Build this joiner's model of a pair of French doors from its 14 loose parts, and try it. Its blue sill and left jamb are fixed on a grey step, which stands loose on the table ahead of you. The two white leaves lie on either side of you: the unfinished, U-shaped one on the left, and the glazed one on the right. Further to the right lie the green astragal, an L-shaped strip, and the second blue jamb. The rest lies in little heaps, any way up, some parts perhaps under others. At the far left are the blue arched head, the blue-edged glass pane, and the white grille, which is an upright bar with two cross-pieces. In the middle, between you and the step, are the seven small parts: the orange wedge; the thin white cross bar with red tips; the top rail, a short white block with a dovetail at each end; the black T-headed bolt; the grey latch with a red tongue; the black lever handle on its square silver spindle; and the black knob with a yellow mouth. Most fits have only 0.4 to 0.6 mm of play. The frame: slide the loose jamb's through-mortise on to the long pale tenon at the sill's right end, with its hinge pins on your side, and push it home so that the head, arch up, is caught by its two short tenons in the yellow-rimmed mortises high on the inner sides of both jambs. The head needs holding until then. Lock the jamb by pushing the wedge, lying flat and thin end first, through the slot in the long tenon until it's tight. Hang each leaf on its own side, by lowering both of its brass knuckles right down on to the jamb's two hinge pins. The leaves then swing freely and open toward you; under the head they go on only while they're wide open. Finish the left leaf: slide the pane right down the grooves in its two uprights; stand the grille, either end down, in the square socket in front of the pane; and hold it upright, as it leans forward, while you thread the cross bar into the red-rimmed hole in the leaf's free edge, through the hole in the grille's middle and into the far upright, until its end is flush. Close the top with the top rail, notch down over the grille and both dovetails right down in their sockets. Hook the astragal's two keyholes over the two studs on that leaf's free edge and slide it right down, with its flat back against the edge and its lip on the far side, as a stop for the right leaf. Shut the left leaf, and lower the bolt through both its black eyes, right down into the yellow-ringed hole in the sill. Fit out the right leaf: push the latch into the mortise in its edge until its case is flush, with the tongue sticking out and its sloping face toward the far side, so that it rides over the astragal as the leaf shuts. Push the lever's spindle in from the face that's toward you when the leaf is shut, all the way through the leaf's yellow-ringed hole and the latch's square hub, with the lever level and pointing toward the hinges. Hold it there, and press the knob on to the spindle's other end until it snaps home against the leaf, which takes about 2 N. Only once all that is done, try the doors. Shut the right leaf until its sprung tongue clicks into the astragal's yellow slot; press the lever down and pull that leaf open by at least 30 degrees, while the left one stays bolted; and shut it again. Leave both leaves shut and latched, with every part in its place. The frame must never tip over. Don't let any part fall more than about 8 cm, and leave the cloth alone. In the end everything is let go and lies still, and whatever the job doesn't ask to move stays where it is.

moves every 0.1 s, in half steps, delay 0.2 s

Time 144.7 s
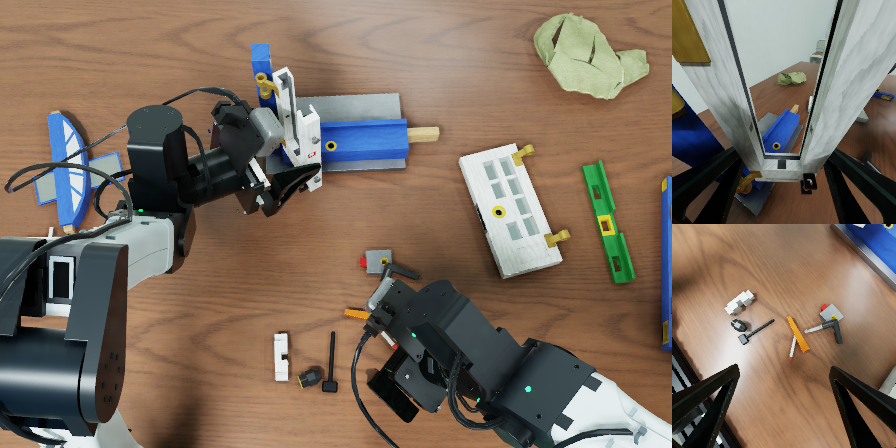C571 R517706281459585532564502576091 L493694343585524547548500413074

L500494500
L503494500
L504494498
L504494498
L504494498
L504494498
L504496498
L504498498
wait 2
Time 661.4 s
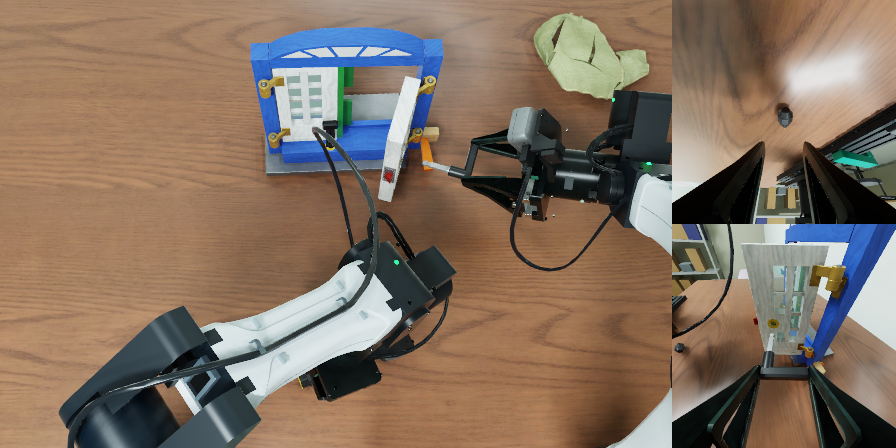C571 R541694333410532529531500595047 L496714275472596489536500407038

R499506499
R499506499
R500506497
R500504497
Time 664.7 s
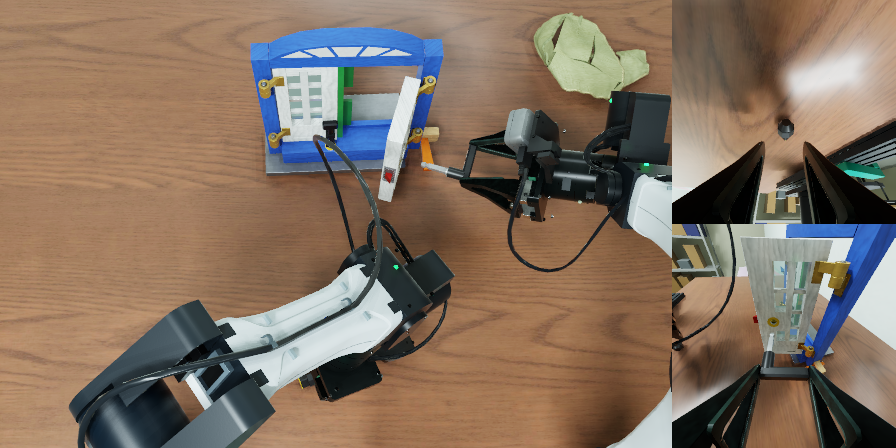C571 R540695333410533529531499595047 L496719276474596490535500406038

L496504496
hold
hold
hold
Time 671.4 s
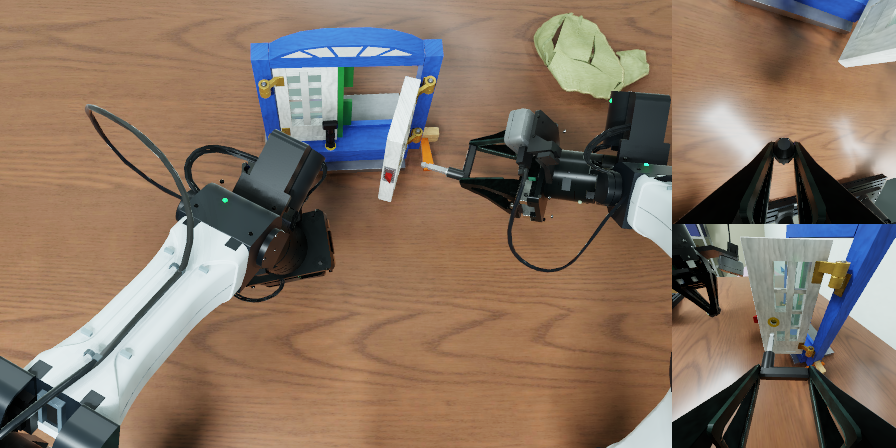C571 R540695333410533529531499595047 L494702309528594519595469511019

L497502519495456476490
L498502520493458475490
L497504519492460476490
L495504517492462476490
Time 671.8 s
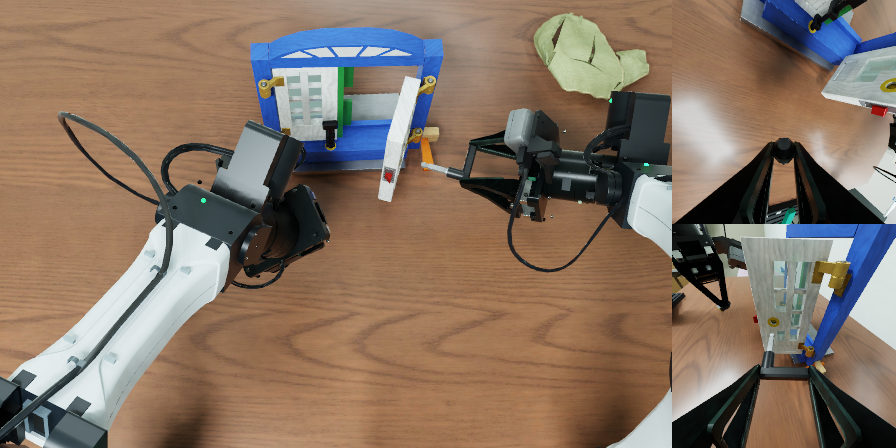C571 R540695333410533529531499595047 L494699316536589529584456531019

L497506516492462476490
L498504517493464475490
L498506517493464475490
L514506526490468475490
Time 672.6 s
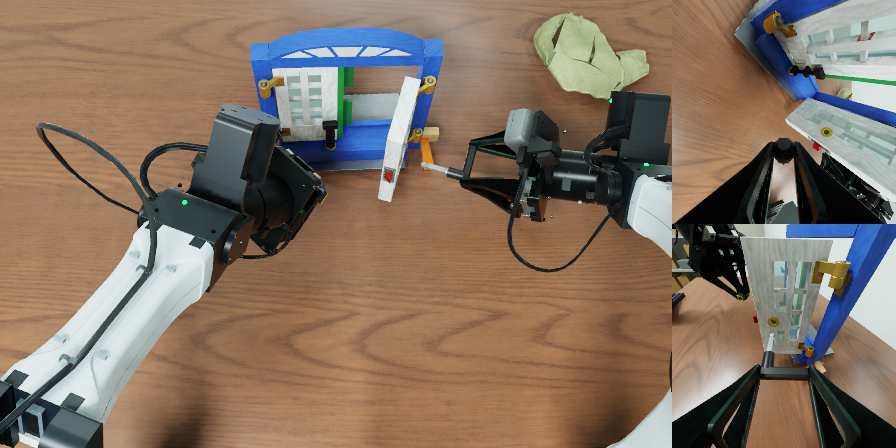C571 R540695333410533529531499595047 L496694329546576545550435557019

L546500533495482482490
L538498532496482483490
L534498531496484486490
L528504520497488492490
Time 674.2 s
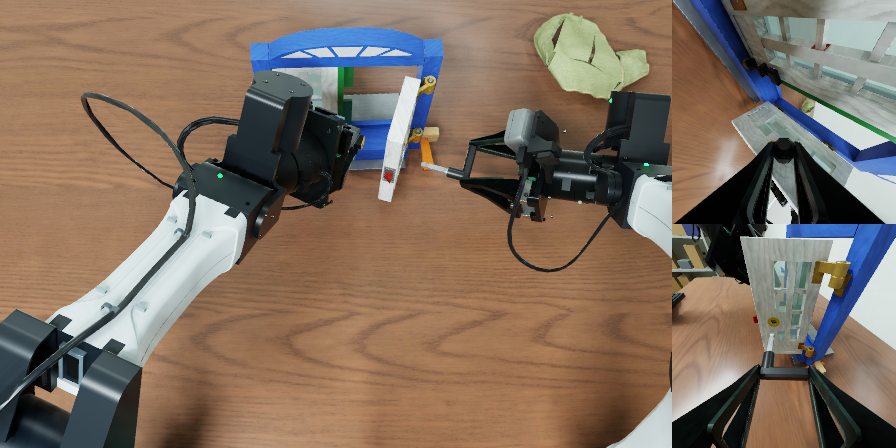C571 R540695333410533529531499595047 L507688341552565555520428566019

L513518504
L509516502
L503508503
hold
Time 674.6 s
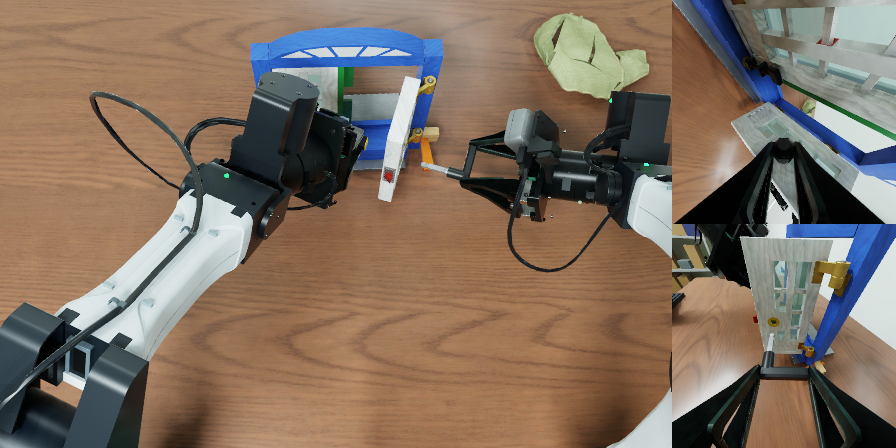C571 R540695333410533529531499595047 L508690341552566555521428566019

hold
hold
hold
hold
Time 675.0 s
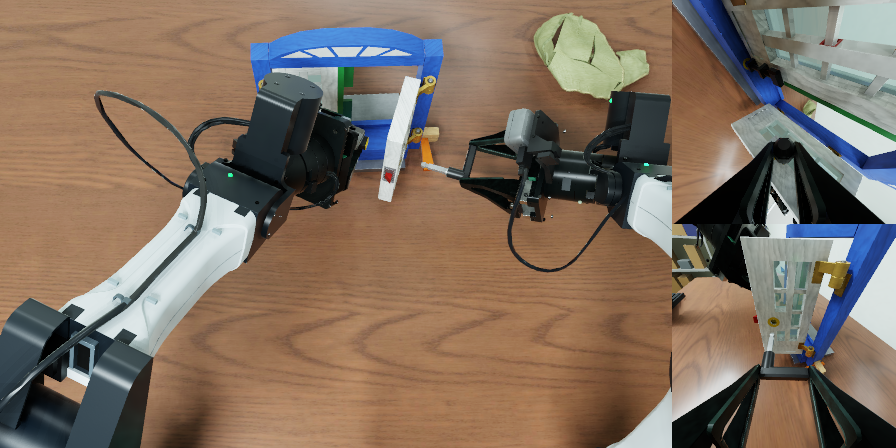C571 R540695332410533529531499595047 L508690341551566555521428566019

R496500502 L504502498
R492498503497500500490 L507502498
R487498505 L510502498
R485496508 L511500497
R488496511 L511500497
R491498510 L511498497
R496500510 L510500498
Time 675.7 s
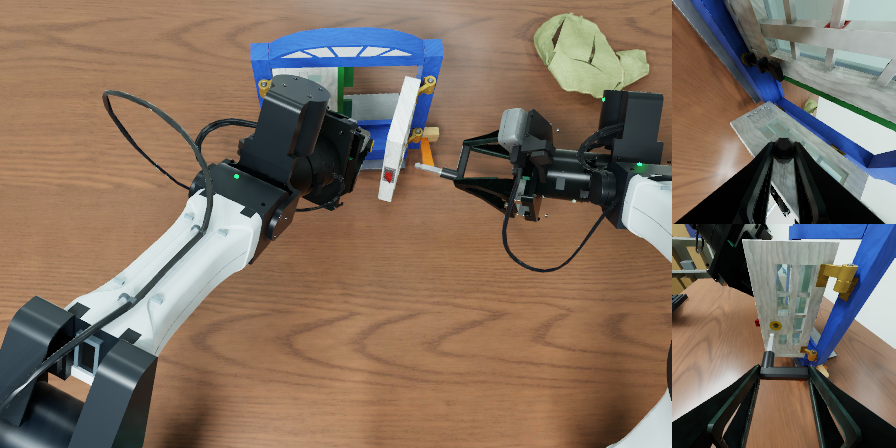C571 R538694332410533528529500596047 L510691341551566555522428566019

R500500508 L510500498
R503502508 L508500497
R503502508 L508500497
R503502508 L507500498
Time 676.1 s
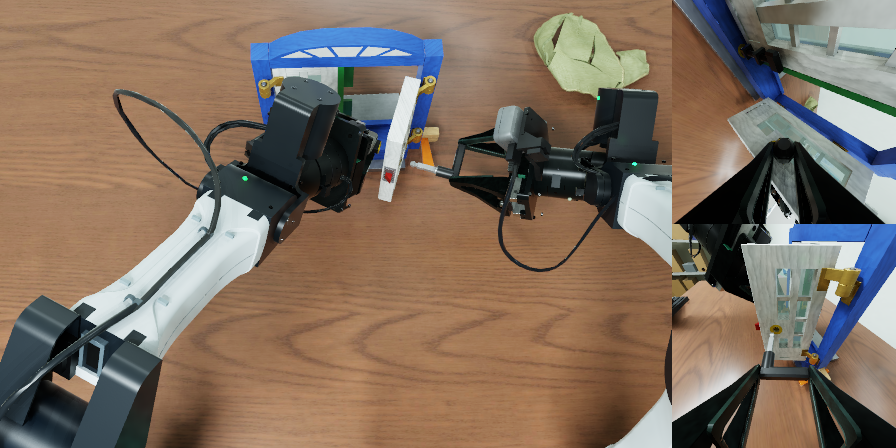C571 R537694333409532527529501596047 L512691340551566555523428565019

R502500507 L506500500
R502500507
R502500504
hold
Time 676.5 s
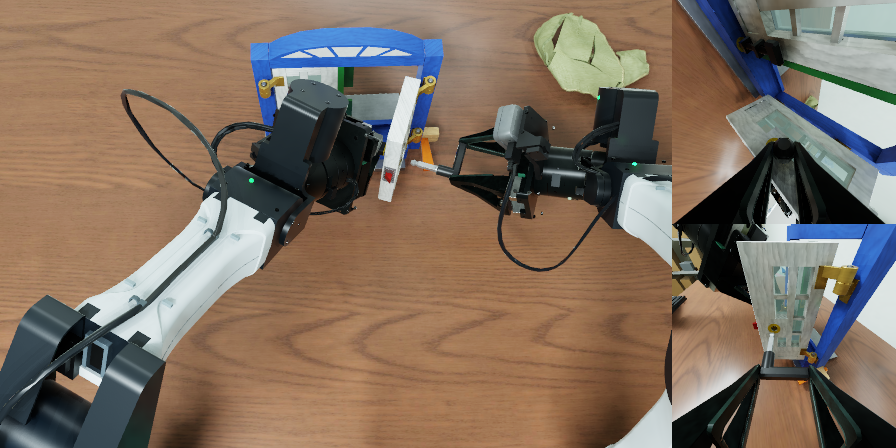C571 R537694333410533528530501595047 L513691340551566555523428565019

hold
hold
hold
hold
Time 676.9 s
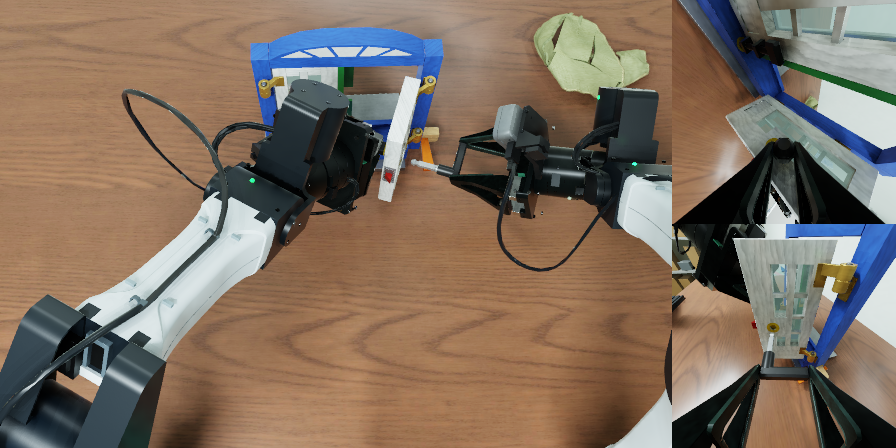C571 R537694333410534529531501595047 L513691340551566555522428566019

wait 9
R494498503
R489500503
R486504504
R487506502
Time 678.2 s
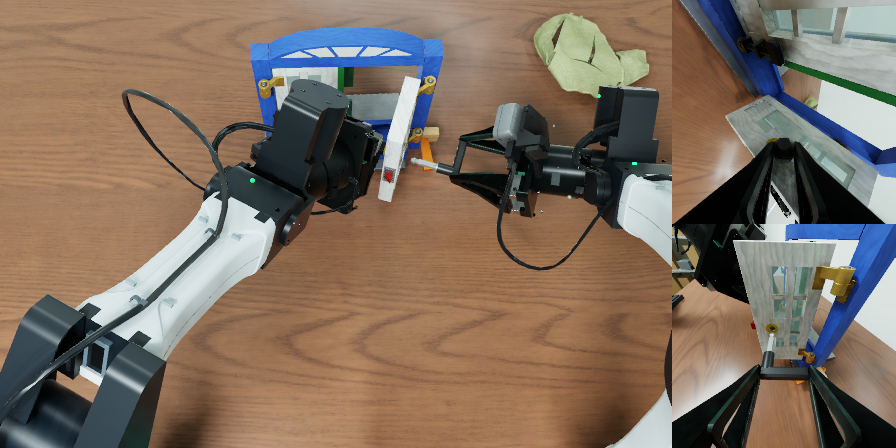C571 R537694334410533529530499595047 L513691340551566555522428566019

R493510499493500499490
R499512499493500499490
R500510500493502499490
R501512499
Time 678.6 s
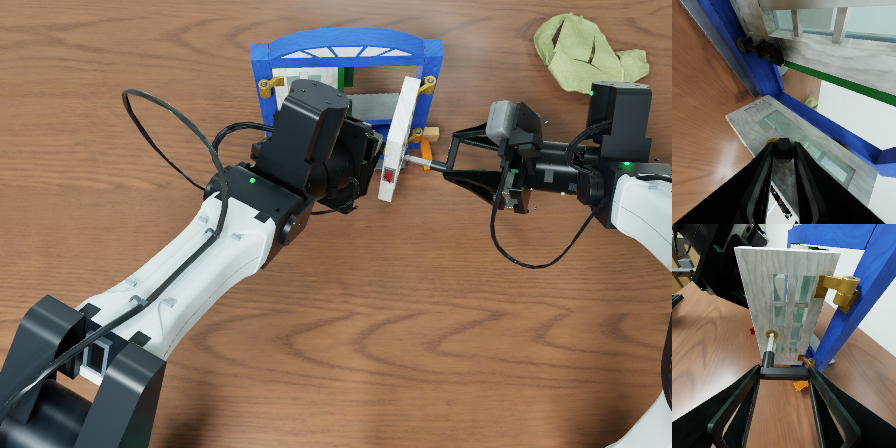C571 R535693334410532528529498596047 L513691340551566555522428566019

R500514497494502500490
R500512497
R500512497
R498508496
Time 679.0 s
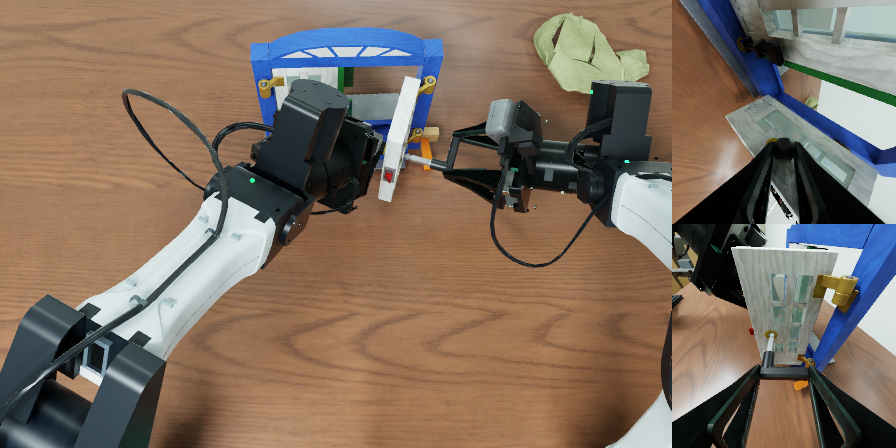C571 R535693335410533529530499595047 L513691340551566555522428566019

R498506496
R498504496
R500506494
R500506494
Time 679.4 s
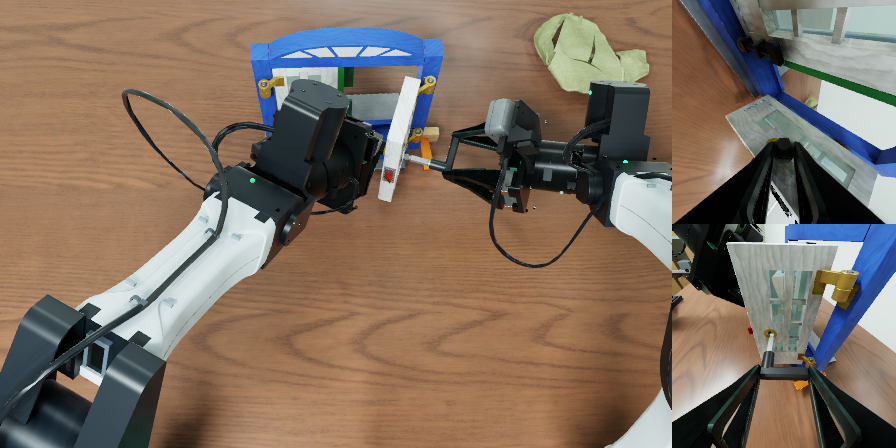C571 R535694335410533529530500595047 L513691340551566555522428566019

R500506494
R501504496
hold
hold
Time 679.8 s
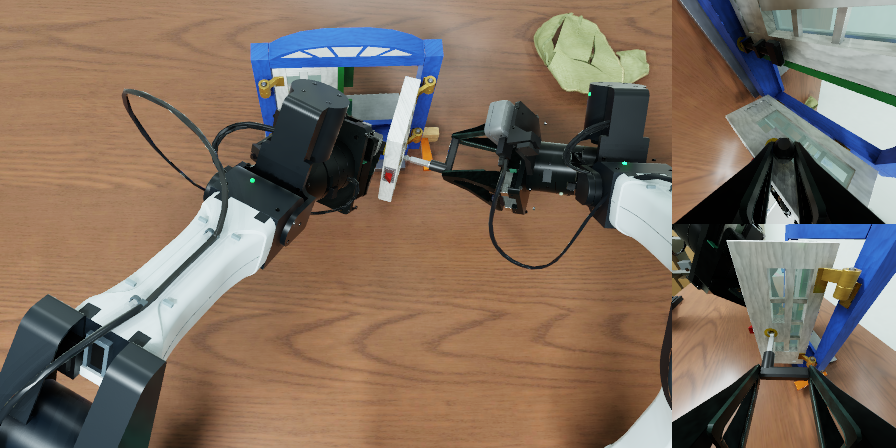C571 R535694335410533529530500595047 L513691340551566555522428566019

hold
R499500499
R494500500
R493500502
R489500503
R489500503
R487502505
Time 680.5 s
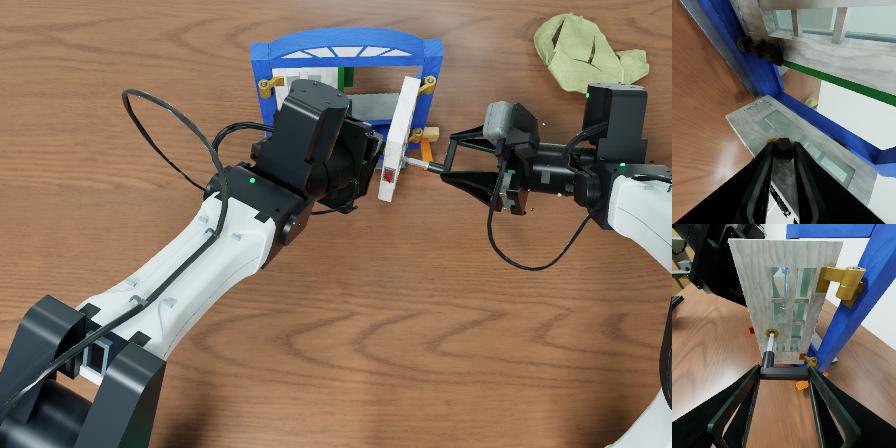C571 R534694334410533528530500595047 L513691340551566555522428566019

R490502505
R492502503
R494502503
R496502502
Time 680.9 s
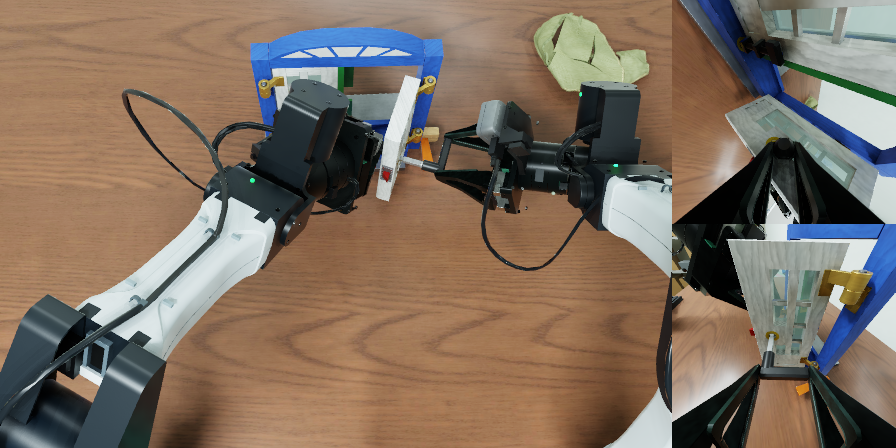C571 R533694335410533528530500595047 L513691340551566555522428566019

hold
hold
hold
R497500503
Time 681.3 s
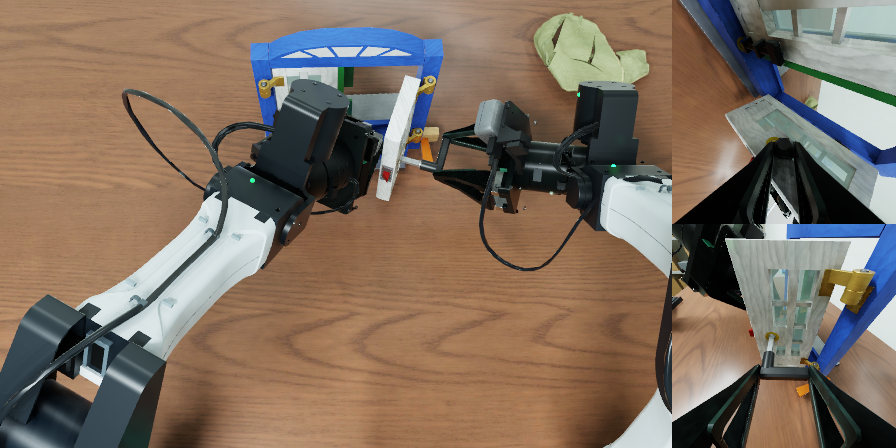C571 R532694335410533528530500595047 L513691340551566555522428566019

R496500502499504499490
R494500500
R496500499499506499490
hold
hold
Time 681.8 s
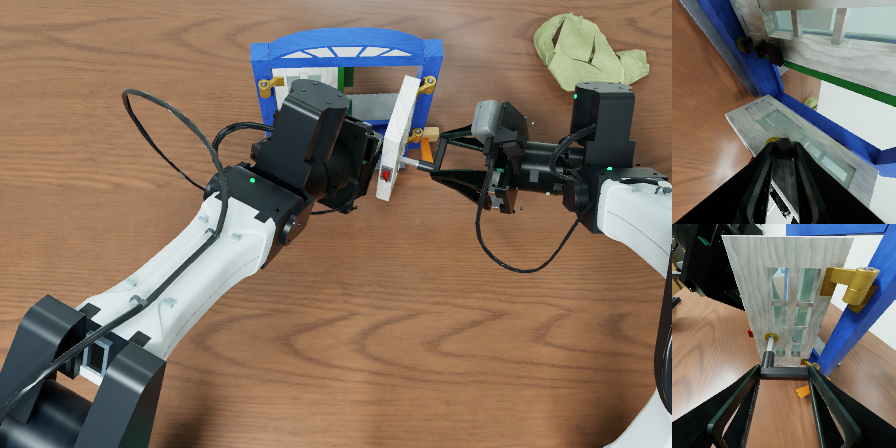C571 R532695335410533529531500595047 L513691340551566555522428566019

hold
hold
hold
hold
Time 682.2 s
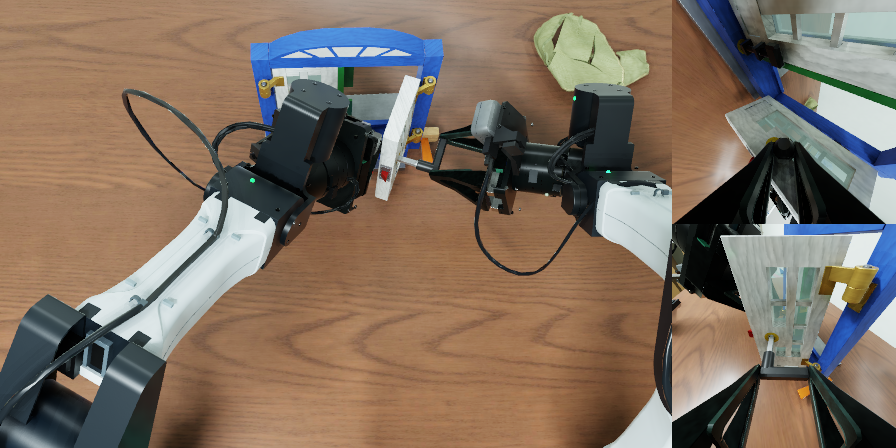C571 R531695335410533530532501595047 L513691340550566556522428566019

hold
hold
hold
hold
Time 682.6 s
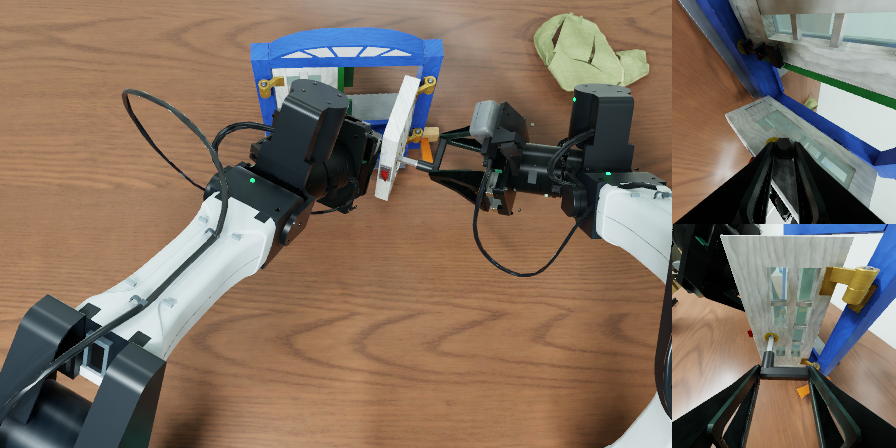C571 R531695335411534531533501594047 L513691340550566556522428566019

hold
R497498500
R493498502
R489498503500502500490
R485498505
R487500505499504501490
R492500503
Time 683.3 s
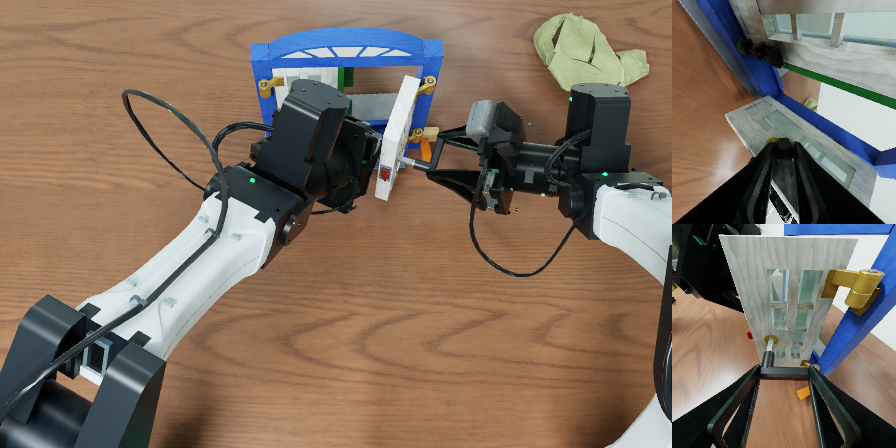C571 R530695335411534531533500594047 L513691340550566556522428566019

R496500502
hold
hold
hold
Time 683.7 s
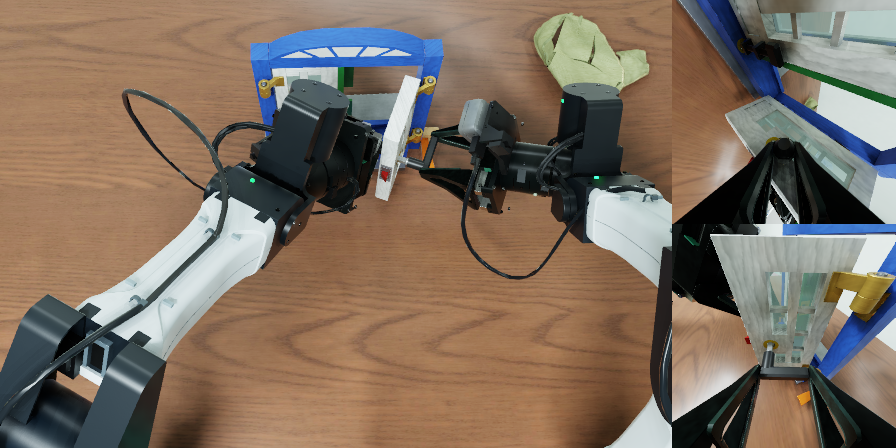C571 R529695336412534532534500594047 L513691340550566556522428566019

R497500506
R493500510
R489498509
R487498505
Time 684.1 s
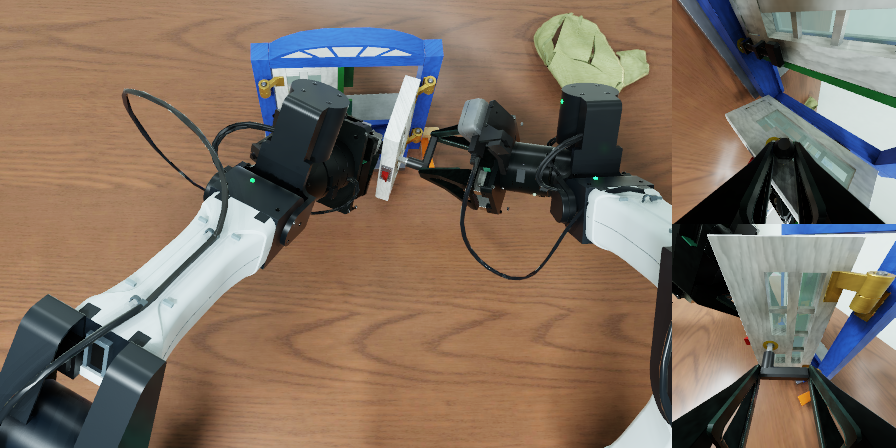C571 R528695336412534532535500594047 L513691340551566555522428566019

R489498506
R492500506
R495500506
R496500504
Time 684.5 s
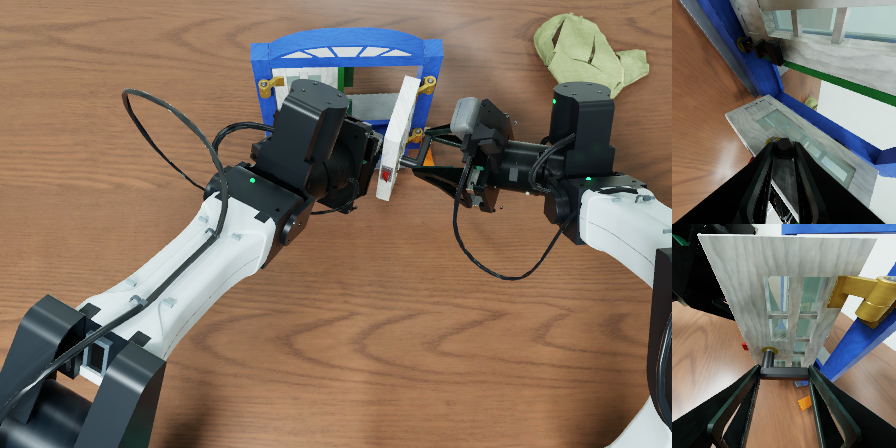C571 R527695336412535533535500594047 L513691340551566555522428566019

R496500504
R497500503
R497500503
hold
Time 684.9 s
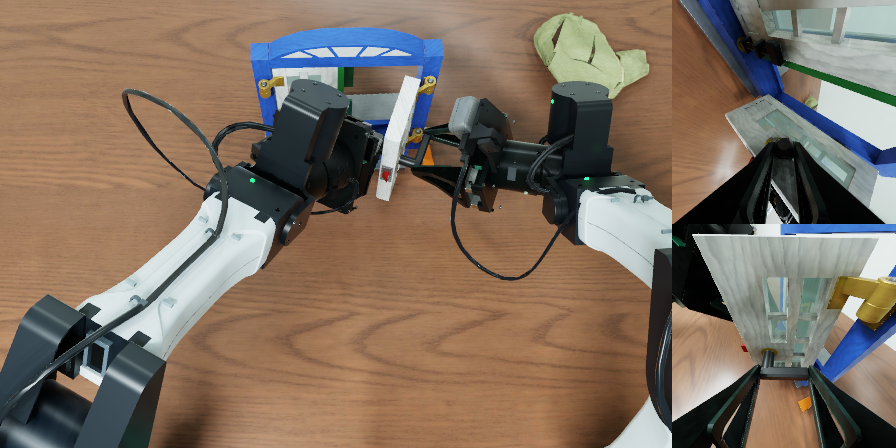C571 R526695337412535533536500593047 L513691340551566555522428566019

hold
hold
hold
hold
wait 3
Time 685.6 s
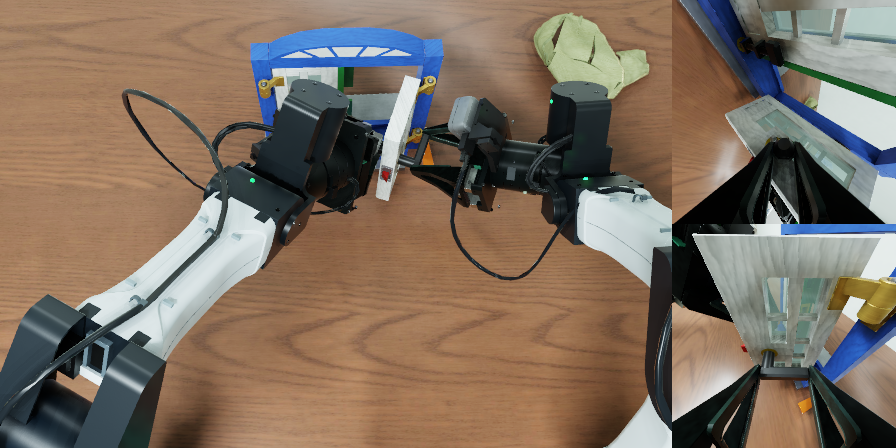C571 R526695337412534533535500594047 L513691340551566555522428566019

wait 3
L485502505
L474504511500502500490
L476504508
L472504510499504501490
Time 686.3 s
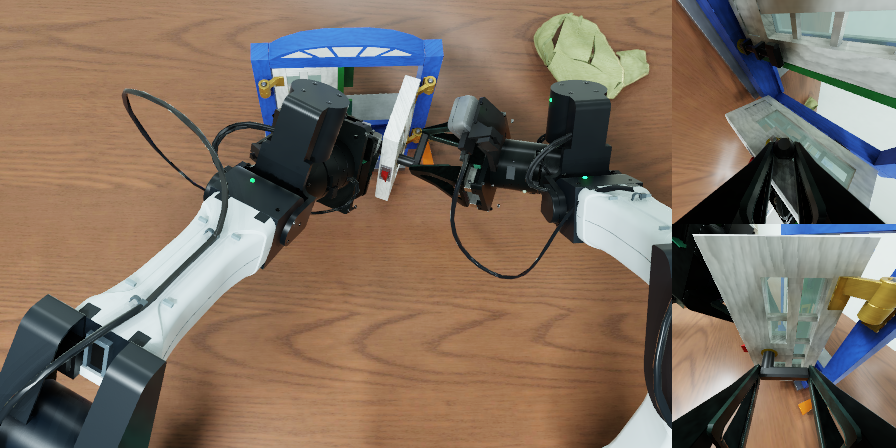C571 R526695337412534532534500594047 L513691340551566556522428566019

L474504508499506501490
L475510507499506501490
L478512504
L480518501497506503490
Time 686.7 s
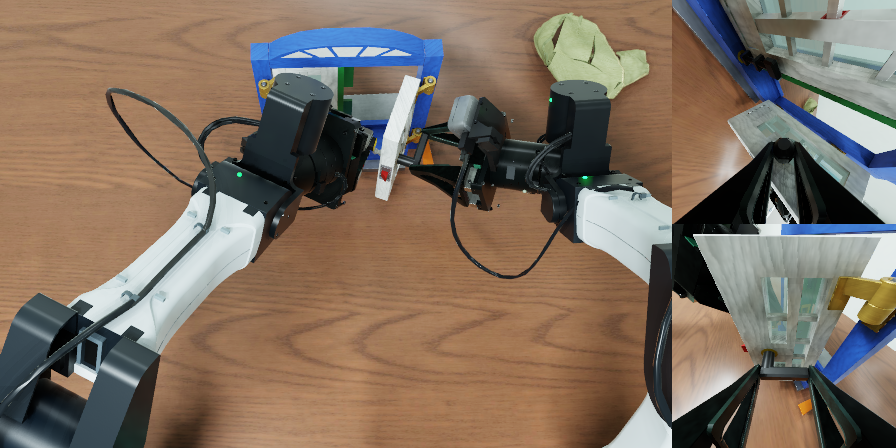C571 R526695337412534532534501594047 L510691341552566555523428565019

L483518498
L486518501
L490518505499502499490
L489520506
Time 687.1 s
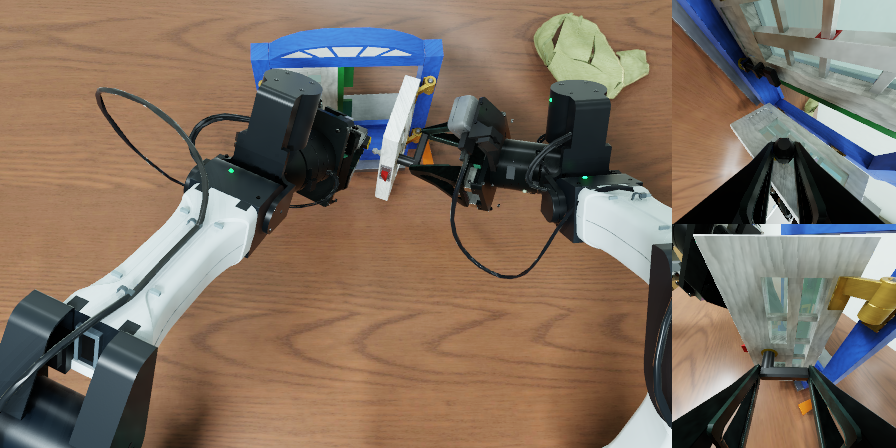C571 R526695337412534532534501594047 L509691342553566554526427564019

L486522504
L484522499
L482520499
L480522498494496503490
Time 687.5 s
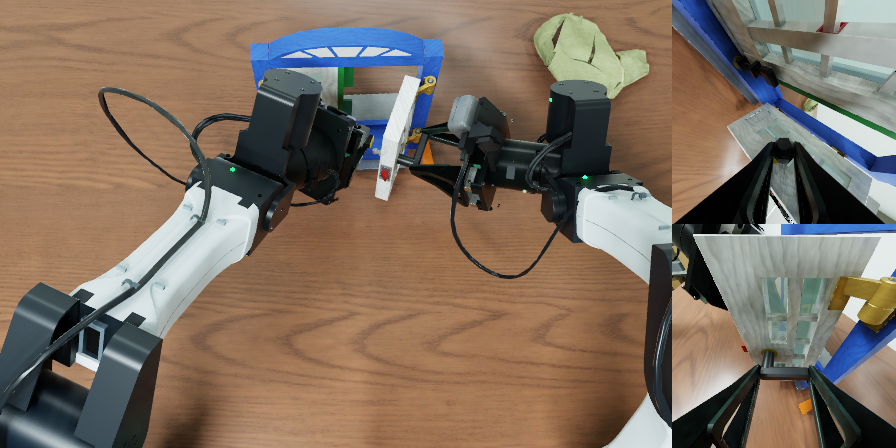C571 R526695337412534532534501594047 L510692343555564553526426562019

L480522498494496503490
L480522498496496504490
L480522498496496504490
L480522498494496503490
L483518498
L491510498
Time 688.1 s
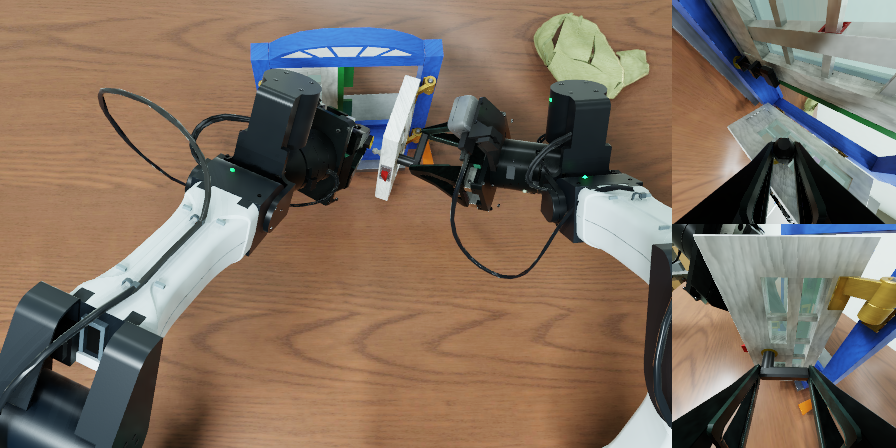C571 R526695337412534532534501594047 L509692343555565553526427563019

L501504496
L504502496
L504502496
L504502496
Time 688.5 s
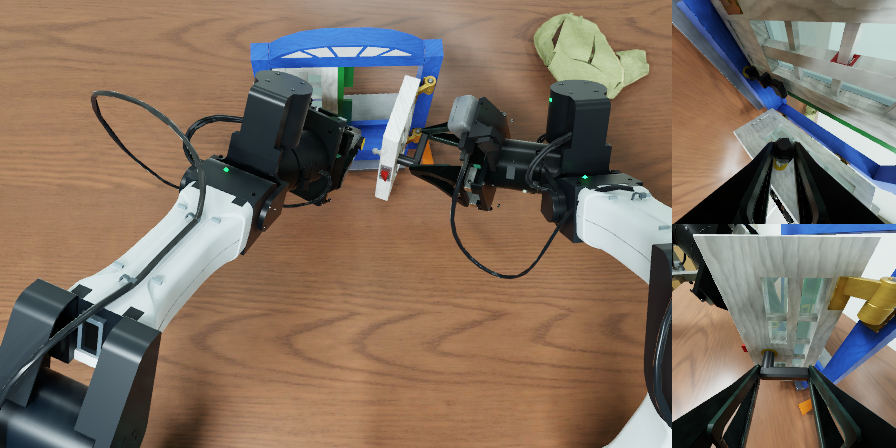C571 R526695337412534532534501594047 L507694343553566553525428564019

L504502496
L503502497
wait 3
L506502497
L510504495
L512504492
L517504494
L518502495
L513500498
L508498500
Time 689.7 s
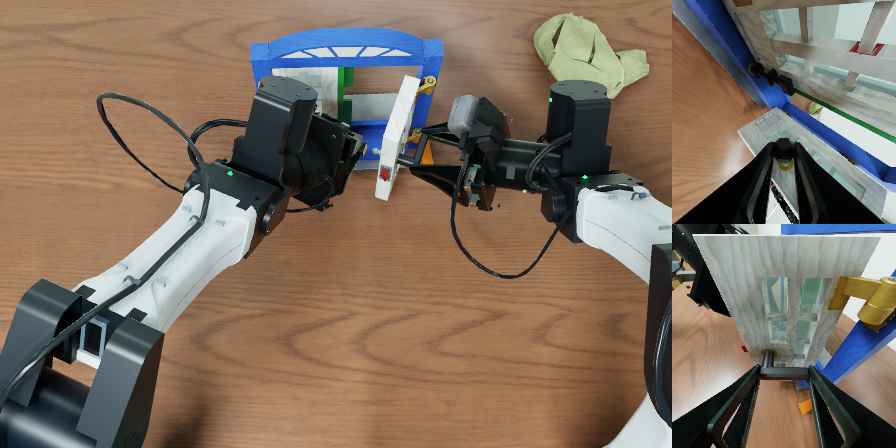C571 R526695337412534532534501594047 L508695342553567552526428565019

L507498501
L507496501
L507496501
L509496502
L507498501
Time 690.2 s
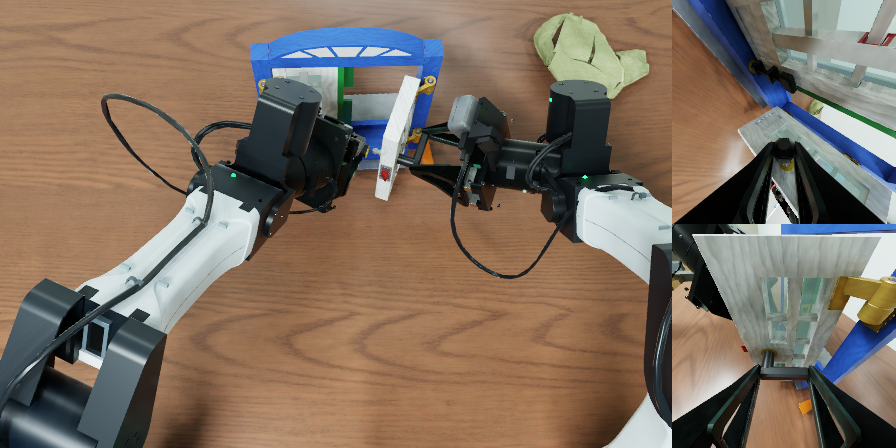C571 R526695337412534532534501594047 L509695342553567553526428565019

L504498501
hold
hold
hold
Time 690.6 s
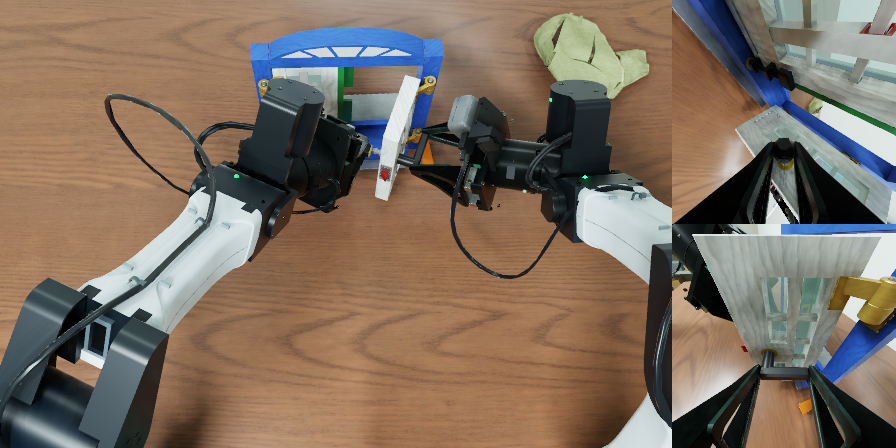C571 R526695337412534532534501594047 L509695342553566553525428565019

L495494506
L489488509503500500490
L490492508
L496494504
L501496501
L504498501
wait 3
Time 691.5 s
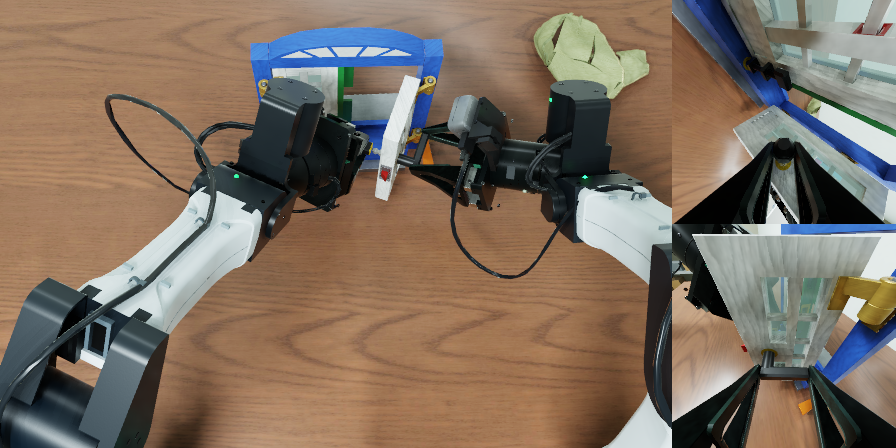C571 R526695337412534532534501594047 L510695342553566554525427564019

hold
L501500499
L503498500
L504498498
L506500497
L506500497
L506500497
L504500498
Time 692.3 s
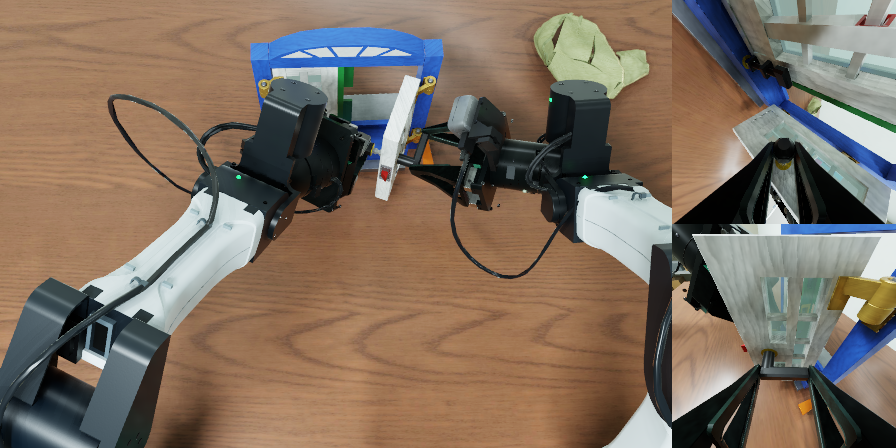C571 R526695337412534532534501594047 L510695342553566554525427564019

L504500498
hold
hold
hold
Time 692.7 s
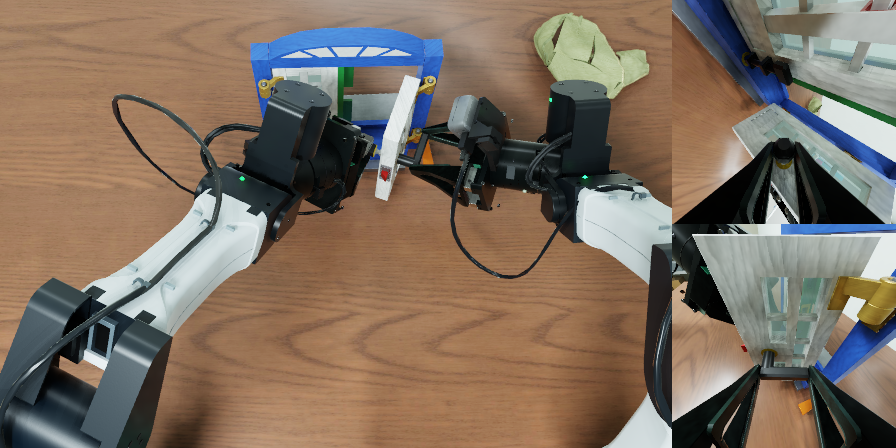C571 R526695337412534532534501594047 L511695341553566554526427564019

hold
R501496501 L506500497499502499490
R502492504 L508500494
R497492503501498501490 L512500492499504499490
R493492502 L517498491497506497490
R492492500 L518498489497506497490
R490492502504498501490 L521496489498508496490
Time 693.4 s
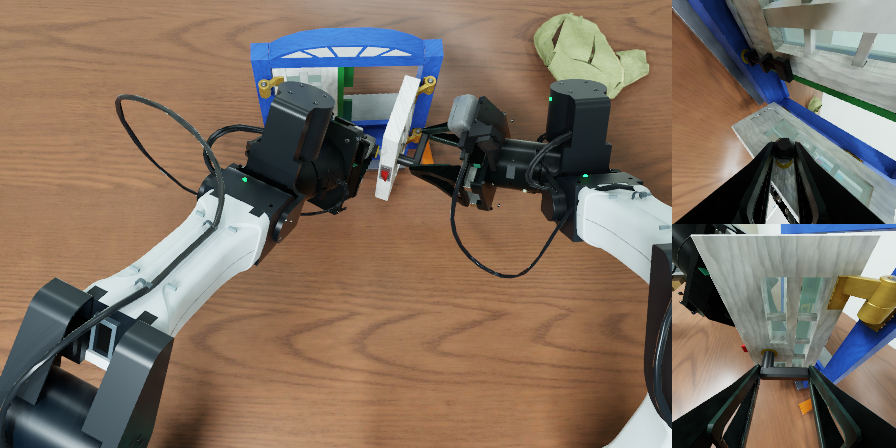C571 R526695337412534532534501594047 L512695341553566554526427564019

R489492501504496501490 L523494486498508496490
R487494499504496501490 L528494484498510496490
R484492499504496501490 L530494482498510496490
R484492499504496501490 L533494481500512494490
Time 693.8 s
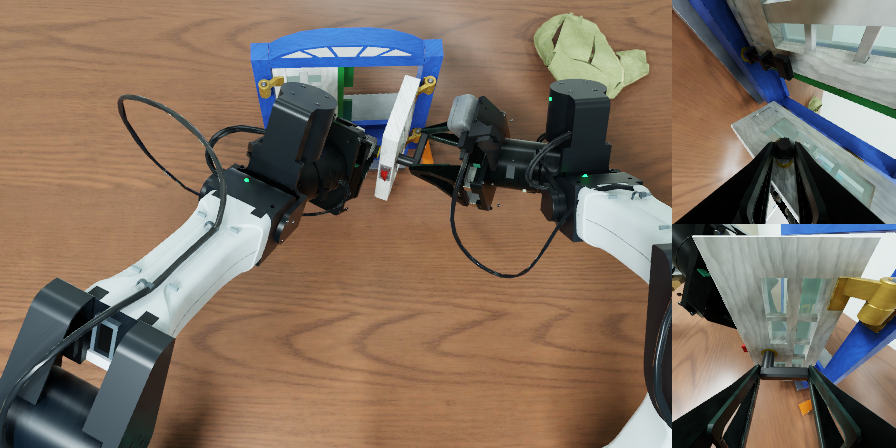C571 R526695337412534532534501594047 L512695341553566554526427564019

R486494498504496501490 L530494482497512494490
R486492498504496501490 L536494478498512493490
R486494498504496501490 L537492477498514493490
R486494498504496501490 L538494475498514493490
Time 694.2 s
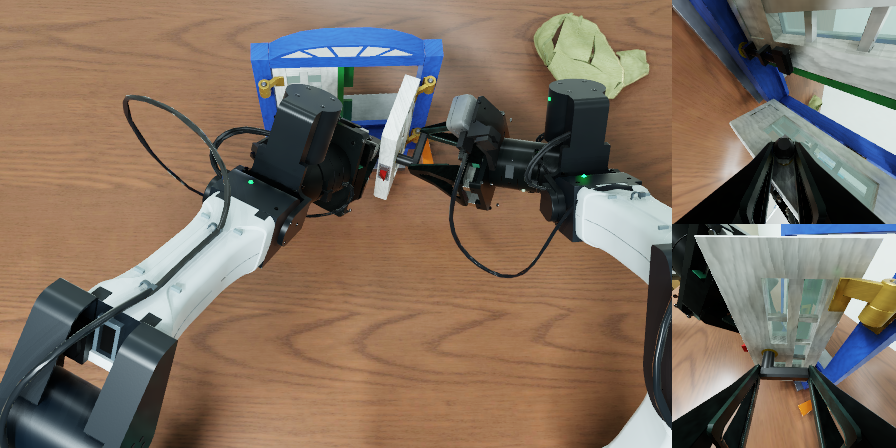C571 R525695337412534532534501594047 L513695341553566554526427563019

R486494498504496501490 L538494475497516492490
R487494496 L538494473495516493490
R487496496 L538494473495516493490
R487496496 L538494473497516492490
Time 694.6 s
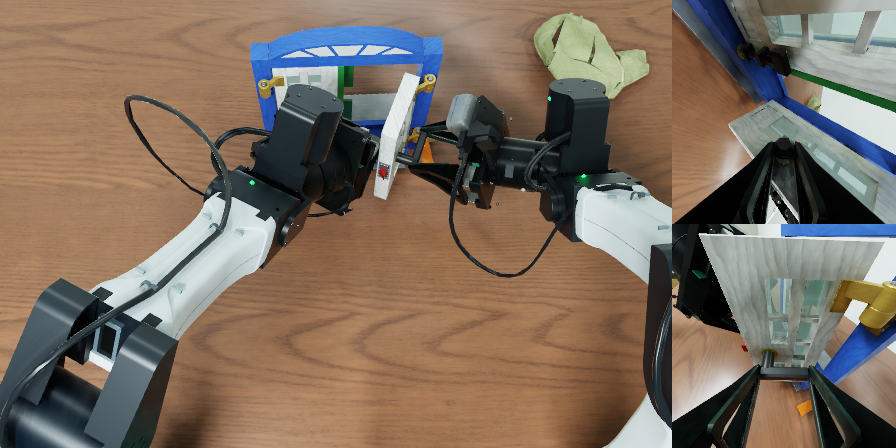C571 R525694337412534533534500594047 L513695341552565555525427563019

R487496496 L538494473497516492490
R487496496 L538494473495516493490
R486496495 L538494473495516493490
R488496495 L538494473497516492490
R498508493497498500490 L515492489500508497490
R508520491490502499490 L492488506504498501490
R511520491491502498514 L487496502501498501518
R515518492493504499512 L481502497500498503518
R510494498499502499510 L478488488501498501515
R504472501506500500500 L476470481503500500500
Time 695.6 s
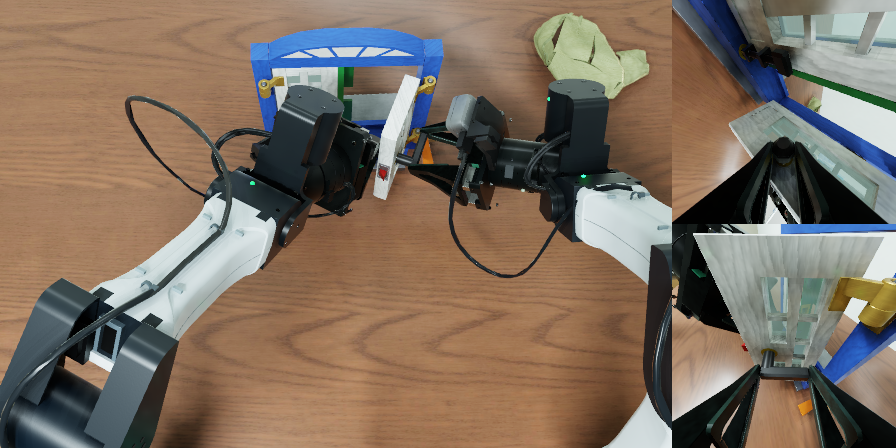C571 R525695337412534532535501594053 L513695341552566555525427563028

R500460503 L473448476
R499450507508500500500 L470438473506502497500
R500454508506500500500 L469442477506502497500
R503462506 L468448482506502497500
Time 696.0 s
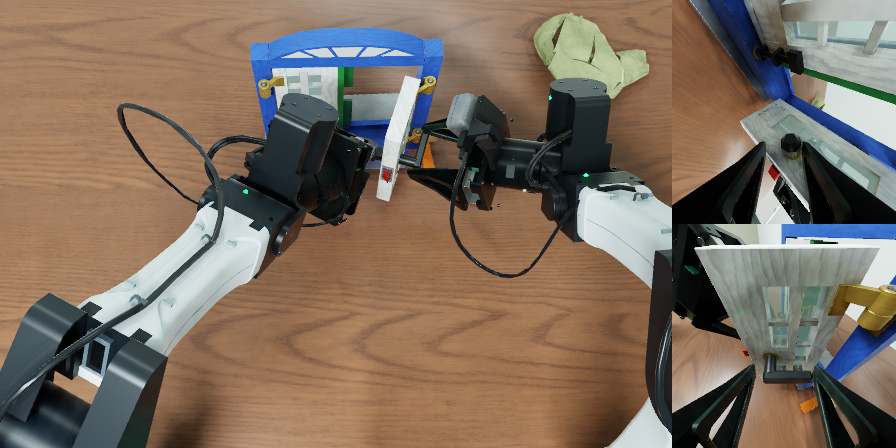C571 R525693337412535532535501594058 L511694337551567554526428565036

R503474506 L475464488
R503480503 L483472492
R503484503 L487480496
R503486503 L487482496
